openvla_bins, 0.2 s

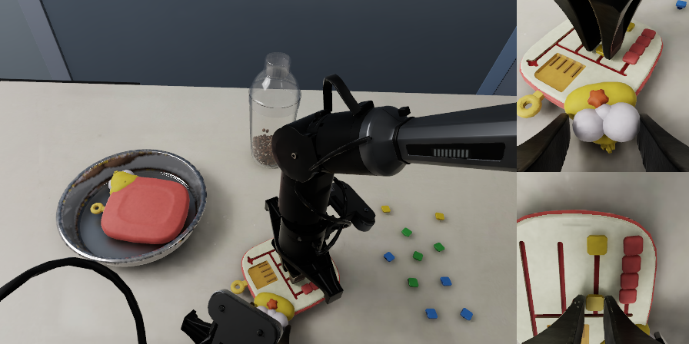R 54 146 514, -3 71 70, 44 64 -63, 13. L 10 205 472, 41 -15 90, 86 40 -32, 52. Camera 509, 4 -68 -73

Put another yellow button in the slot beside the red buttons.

132 130 128 127 128 127 0 130 128 128 128 128 128 41
